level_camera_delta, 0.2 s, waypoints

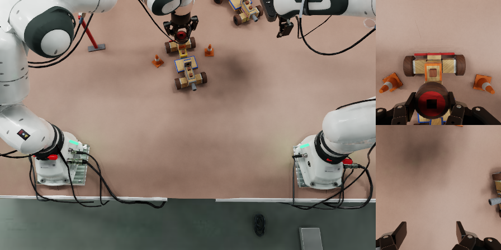R 357 938 726, 0 100 0, -23 0 97, 77. L -30 990 728, -1 100 0, 97 1 23, 52. Camera 1123, 0 95 31, 100 0 0

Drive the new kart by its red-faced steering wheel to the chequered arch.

R500500500500500500501 L504499503499500499460
